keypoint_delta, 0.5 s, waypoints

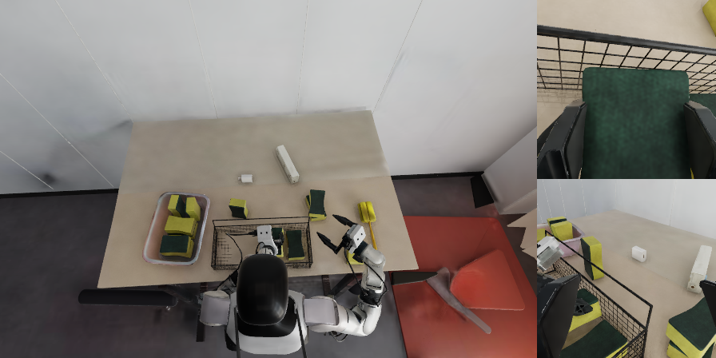R 178 892 343, -76 7 65, 65 -1 76, 79. L 4 1050 371, 20 60 77, 96 -26 -4, 51. Camera 1110, -2 86 50, 100 2 0

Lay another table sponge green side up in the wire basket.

R500500500497500497503500503 L512519502482508500511498497
